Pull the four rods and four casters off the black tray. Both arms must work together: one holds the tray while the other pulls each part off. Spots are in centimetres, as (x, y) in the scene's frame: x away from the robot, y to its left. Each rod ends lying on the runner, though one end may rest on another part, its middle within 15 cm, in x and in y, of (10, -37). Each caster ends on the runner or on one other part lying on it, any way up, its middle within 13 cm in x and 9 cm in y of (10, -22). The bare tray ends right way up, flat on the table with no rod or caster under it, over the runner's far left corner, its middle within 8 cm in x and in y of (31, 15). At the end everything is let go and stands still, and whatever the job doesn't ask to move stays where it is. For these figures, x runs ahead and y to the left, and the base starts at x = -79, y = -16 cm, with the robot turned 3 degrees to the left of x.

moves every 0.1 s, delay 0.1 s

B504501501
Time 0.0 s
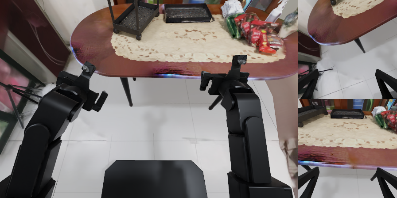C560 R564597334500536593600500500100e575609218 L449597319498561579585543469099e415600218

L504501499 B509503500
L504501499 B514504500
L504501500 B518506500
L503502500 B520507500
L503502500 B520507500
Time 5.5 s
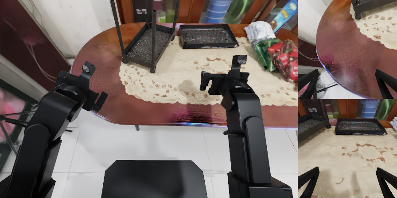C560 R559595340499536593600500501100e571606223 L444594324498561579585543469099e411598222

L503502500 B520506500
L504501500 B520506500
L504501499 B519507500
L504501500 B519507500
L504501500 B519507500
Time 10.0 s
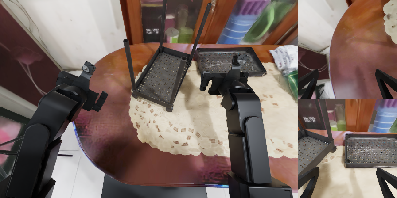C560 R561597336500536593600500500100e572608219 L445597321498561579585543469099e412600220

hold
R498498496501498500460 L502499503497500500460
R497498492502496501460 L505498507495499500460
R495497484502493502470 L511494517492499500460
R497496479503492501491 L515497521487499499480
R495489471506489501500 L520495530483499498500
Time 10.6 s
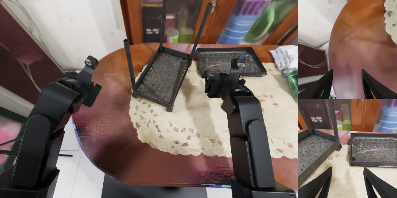C560 R558598333492534594600502508055e575607215 L447596323496569572585540466046e411598230

R491487465507486502500 L521494534480498499500
R490488459507484501500 L524493539479497499500
R490488458508483501500 L504500533473498511500e418333638
R490487459508483502500 L497504536467494512500e464347620
R489488459507483502500 L496504540465491512500e500365602
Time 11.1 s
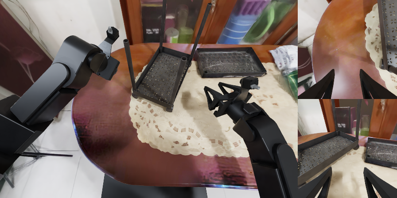C560 R551593316464521591593505536055e587600199 L464591336507587549586519453044e400573271

R488487460507483502500 L492497548468489513500e524386582
R488488460507483502500 L493489555476489512500e538413560
R487488461508483502500 L515493546479492506500
R485489462507483502500 L533504532478496504500
R476492475506485502500 L541510520485496503500
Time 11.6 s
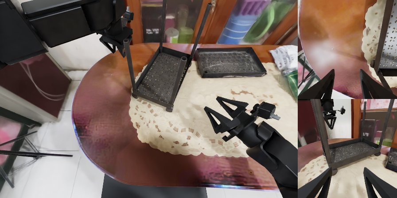C560 R544589297437506577578503563055e600590189 L472590351497600498589502454044e412531304

R467495488505487502500 L543510512493495504500
R465498503504491502500 L543514496496498501500e544496514
R472498516503497502500 L538516490e537497509
R482501516 L523510492
R488501510 L516503497
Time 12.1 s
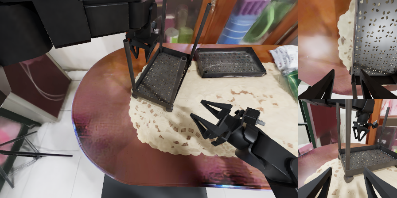C560 R531588295426500567567501574055e600592193 L492597351494599486590499457044e435526313

R494500505 L508501500
R497499503 L504501500e507493502
R498498502 Le505492502
R498498502 L500497503
R498498502 L502497503
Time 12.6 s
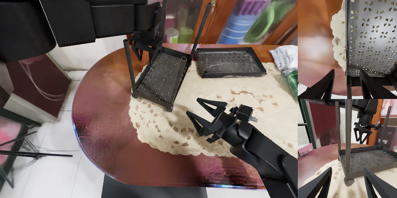C560 R529588296426500567567501574055e598594195 L494598350494599485590499457044e438525314

R498498502 L502498502
R498498502 L502499502
R498498502 L502499502
R498499501 L502499502
L502499502
L502499502
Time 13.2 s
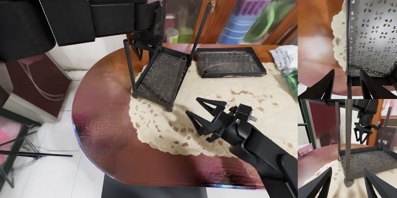C560 R529588296426500567567501574055e598594195 L494598350494599485590499457044e438525314

L502498502
L501498501
hold
hold
hold
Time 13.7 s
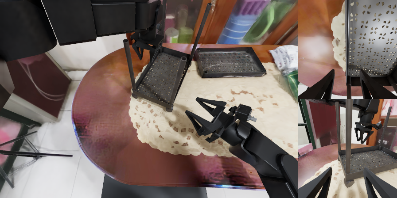C560 R529588296426500567567501574055e597595196 L495597351494599486590499457044e439525314

hold
R497499503 L500504501
R493499507 L500507503
R486499514 L500517505
R483499517 L501522505e515499502
R486498513 L500522501e515497502
R489499510 L495515502500500503500
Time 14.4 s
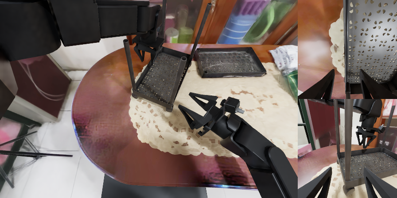C560 R524588302426500567567500574055e593598201 L496603352495599486590498457044e442525314

R490501509 L498507505
R490500510 L499509502
R492499508 L501510499e508498501
R494500506 L501511497e509497501
R496500504 L498507499
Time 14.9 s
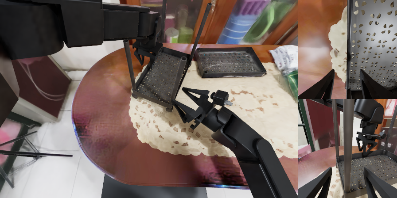C560 R519588306426500567567501574055e589602206 L495608353495599485591499458044e445525315

R496500505 L499502503
R495500505 L500503503
R494500506 L501506501
R496499504 L501506499e507497501
L501503499499500500460e506495501
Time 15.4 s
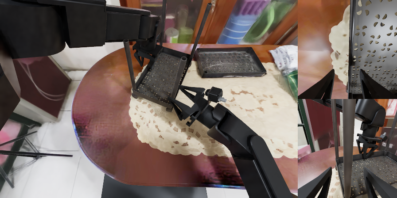C560 R517588308426499567567501574055e587603209 L495610353495599486591499458044e446525315

L498501499500501502460
L500497503501500500471
L500498501500500500491
hold
L501499501
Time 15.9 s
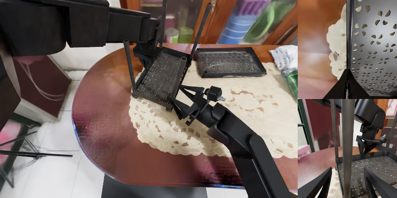C560 R516588308426500567567501574055e587603209 L495612353493599486591500458002e448525315

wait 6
R499500501500500500484
R499499502500500500484
R498499503500500500492
R497498504
R497498503
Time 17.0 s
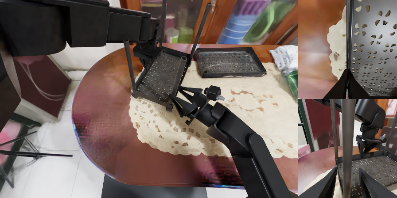C560 R516588309426500567567500574039e587603210 L495612353493599486591500458002e448525315

R498498501
R498499501500500501460
R498499501500500501460
R498499501500500500475
R499498501500500500488
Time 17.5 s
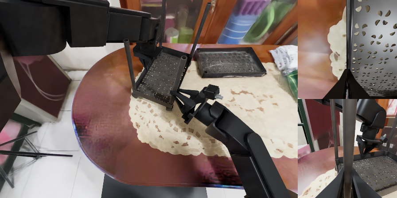C560 R516588310426500567567501574012e586604211 L495612353493599486591500458002e448525315

R498496501500501499488
R498494501499502499488
R497491501499505498490
R497488501500506497490
R496486501500509497490 L501499498
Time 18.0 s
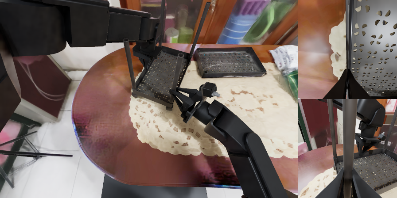C560 R515588311429505570570500571012e583604211 L494612354493599486591500458002e448525315

R496485500500511497490 L501499498
R496484498501514499490 L502500497
R497484498502516500490 L502500496
R498484497502517501490 L502500496
R498484497502518501490 L502500496
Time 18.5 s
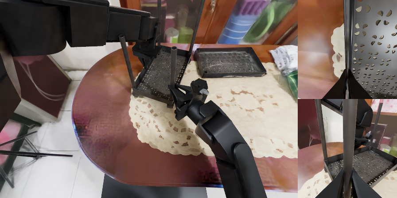C560 R514585313449511585585493552012e569607206 L494611354493599486591501459003e448525315

R498485497503518501490 L502500496
R498486496503518502490e468498487 L502500496
R499487496503518502490e475497491 L502501496
R495490496503508501490e493499499 L502501497e499500500
R495493497502502503490e504501503 L500501498e499500500
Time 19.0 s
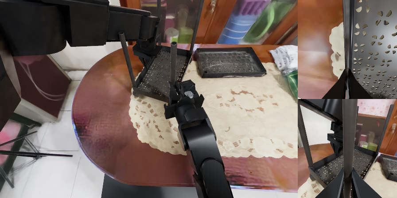C560 R515583313480510597597490521012e553607200 L495611354494599486591500459003e448524315

R497492498503507501490
R496492499502505500490e499501506 Le499499500
R496492499501506502490e495501506
R496493499502502500490e508502510 Le499499500
R496492500503505500490
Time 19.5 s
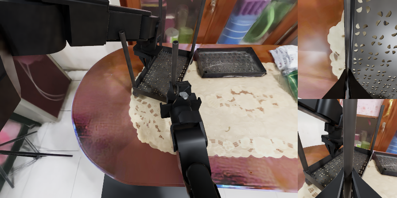C560 R516582313492509599599491509012e551607201 L495611353494599486591499458003e448524315

R496492501503503500490 L498501500
R496494500e499501505 L498501500
R497494500e503501505
R496493500
R497493500
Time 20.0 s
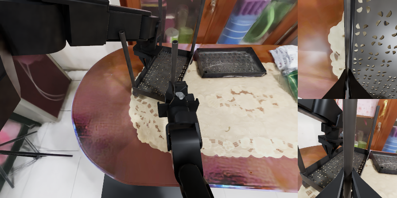C560 R515582313497508600599490504012e550608202 L495610354494599486591500458003e448524315

R497493500
R497493500
R497493500
R497494500
R497494500
R497494500
R497494500
R497494500
R498494500
R498494500
R499494500
R499495500
R499495500
R499494500
R499495500
R499495500
R499495500
R499495500
R499495500
R499495500
R500495501501500502490
R501495501500500502490
R503495501500501503490e513503513
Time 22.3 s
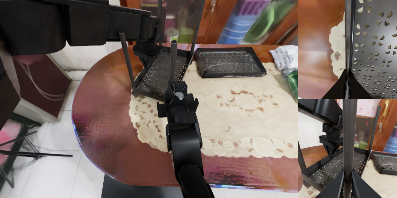C560 R515582313495508600599490506012e552608203 L495611354493599486591500458003e448524315

R504495501500501503490e516503516
R500498501499491500490
R505509499495486500490 L500498501
R513507499497485498490 L500496502
R516504501498486499490 L500497502
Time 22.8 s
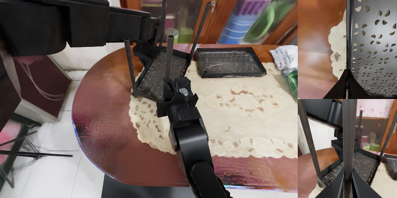C560 R510579312476508597597498524012e561609210 L495611354493599486591500458002e448525315

R517503503500502497490 L500498501
R517505504500518495490 L500498501
R506509501497521501490 L500497502
R501518497495520501490e456501482 L500497502
R503525497494520498490e465499487 L500497502
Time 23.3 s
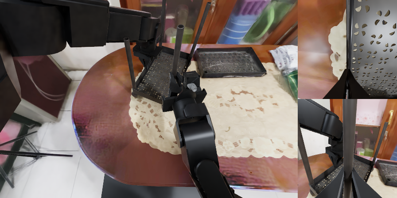C560 R515573314488502599599495512012e560609212 L495611354493599486591500458002e448525315

R500523498494519497490 L500497501
R499523498493512499490e481499496 L500497501e500498500
R498524497493504500490e504500502 Le499499500
R504520498496509496490
R507516501496510496490e499500506 Le499499500
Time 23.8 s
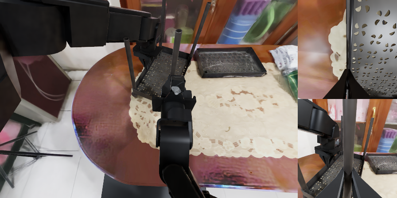C560 R515575313510502599599494490012e550610212 L495611353493599486591500458002e448525315

R498516501494504500490e502501510 Le500499500
R501512501498508497490
R506514500497502497490
R498519500493489500490e536500510
R509513498496492498490e540501510
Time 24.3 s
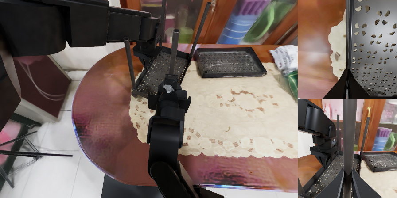C560 R513577314513505599599495487012e549610216 L495611353493599486591500458002e448525315

R515502500500499496490
R508504499498503501490
R507506499497503501490
R507508499497503500490
R508508499497504500490
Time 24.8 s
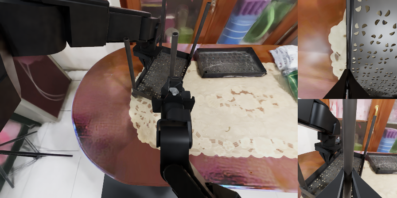C560 R514577313506505600600492494012e559610220 L495611353493599486591500458002e448525315

R508508500497504500490
R507509500497503500490
R507509499497503499490
R508509499497503499490
R509509500497503499490
R508509499497503499490
R508509499498503499490
R509506499498503499490e499499494
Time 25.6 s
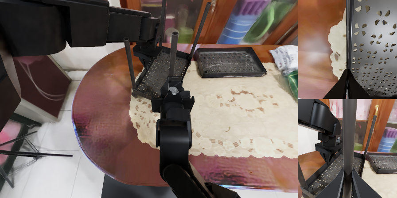C560 R514577313506505600600493494012e558610220 L495611353493599486591500458002e448525315

R508502499497503499490e497500495
R509499499497504500490e496500496
R509499499498504500490e496500496
R508502500498503500490
R509505500498503500490
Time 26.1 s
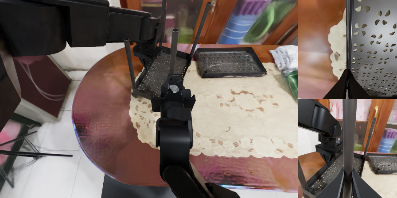C560 R514575313506505600600493494012e557610220 L495611353493599486591500458002e448525315

R509506500498503500490
R509507501498503499490
R509507501498503499490
R508507501498503499490
R508508500497503499490
R508508500497503499490
R509508500497504500490
R509507500498504500490
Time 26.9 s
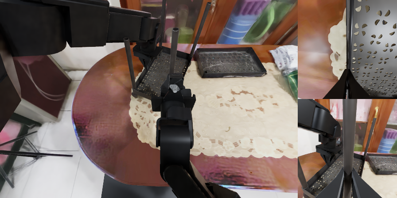C560 R514574313506505600600493494012e557610220 L495611353493599486591500458002e448525315

R508508500498503499490
R508508500497503499490
R508509500497503499490
R509508500498503499490
R509508500498503499490
R509502500497504499490
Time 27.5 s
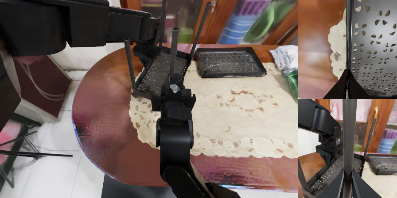C560 R514574313506505600600493494012e557610220 L495611353493599486591500458002e448525315

R508496499497504500490
R520494492494503501490
R531498485489502500490e520498494
R554510486483503500490e542496493
R568523491479502498490
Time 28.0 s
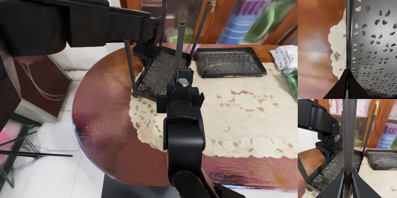C560 R518573310504518598600493497012e561610221 L495611353493599486591500458002e448525315

R577524495477503498490
R576521496478503498490
R576517497479503497490
R576520497478503496490
R577520497478503496490
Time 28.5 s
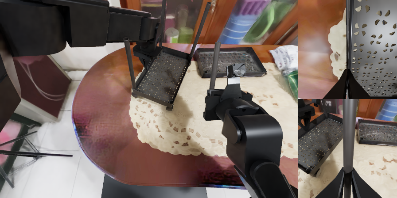C560 R547586306499558581600494506012e592601221 L495611353493599486591500458002e448525315

R578521496478503496490
R579521497478504495490
R581526496475505494490
R581530495473504495490e555434492
R583531494473505495490e550429495
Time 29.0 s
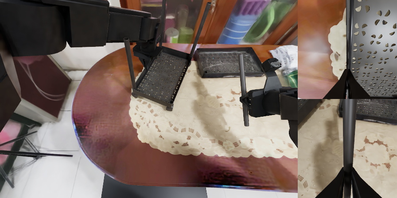C560 R575595304494585553599498515012e623578220 L495611353493599486591500458002e448525315

R588529493473504492490
R584529493473505495490
R580531492474506496490e520451508
R580529494475506496490e517455516
R564528496482505494490
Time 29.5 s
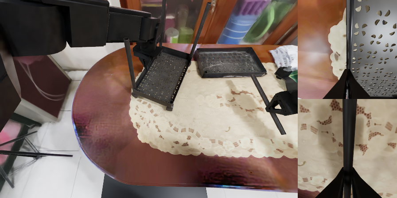C560 R606608300495599512598502520012e639553223 L495611353493599486591500458002e448525315

R542533500491507496490
R517534494494504499490e499502507
R510527495497505500490e500497507
R514511496498504498490
R517504497498504497490
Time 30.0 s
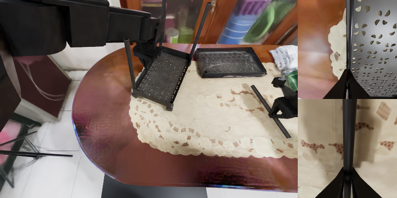C560 R616620300497600501598503518012e641547229 L495611353493599486591500458002e448525315

R514502497498504497522
R513500497498504498522e503488503
R512495497498503498519e505483503
R515488497498502497500
R508475498501502498500
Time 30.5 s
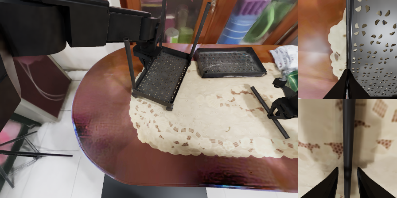C560 R617620300498600500598502517033e642544230 L495611353493599486591500458002e448525315

R499465499502501500500
R477464501509497504523
R460473502514495507523e504481493
R444485496514491510513e502493493
R442488495515490510500
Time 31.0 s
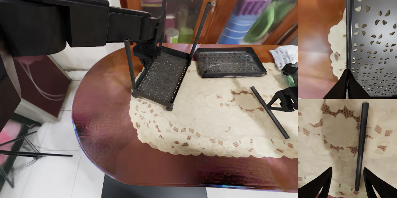C560 R605605304489598518597507522055e643537228 L495611353493599486591500458002e448525315

R442491495515492510500
R441489498515492511500
R439489501516492512500
R443490501516493511500
R442491500516493511500
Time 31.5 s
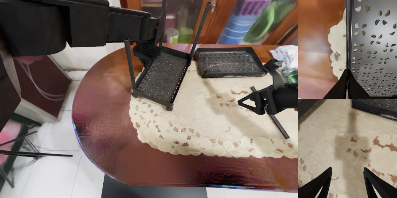C560 R575598306466584543590515541055e641546227 L495611353493599486591500458002e448525315

R441492499516492511500
R441491500515492512500
R443489503516493512500
R444487506517493512500e469549505
R443490504516493511500e465549506
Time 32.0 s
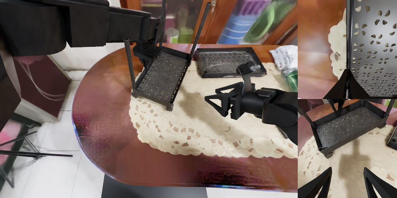C560 R544592308443557559578516560055e631567230 L495611353493599486591500458002e448525315

R444491506516494512500
R446493507515494511500
R450498511513496509500
R450500512512496509500
R454503516511496507500
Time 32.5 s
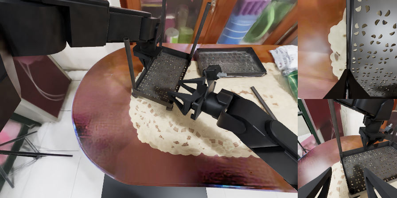C560 R513581309424521561564509576055e613587237 L495611353493599486591500458002e448525315

R458508520508498505500
R464511528505500503500
R465513529502500502500
R471514532502502500500
R474515532501503500500
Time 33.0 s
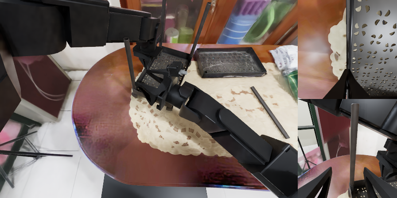C560 R490578316417501556556502583055e595596250 L495611353493599486591500458002e448525315

R483516525499503499500
R491517519498503498500
R500515513498503497500
R504515510497503497500
R505512508497503498500
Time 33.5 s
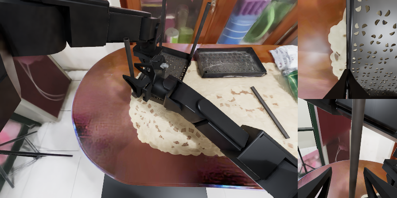C560 R482579322417498555555501583055e586598257 L495611353493599486591500458002e448525315

R505512508497503498500
R505512508497504498500
R505512508497504498500
R505511507497503498500
R506512507498503498500
R506511507498503499500
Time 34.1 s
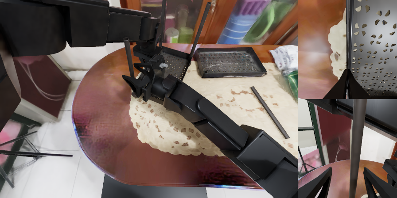C560 R481579322417498555555501583055e586598257 L495611353493599486591500458002e448525315

R506512508497504498500
R506513508497504498500
R506512507497503498500
R506513507497503498500
R505512509497503498500e499501497
R504512511497504498500e498501499
R503512512497504498500e497500501
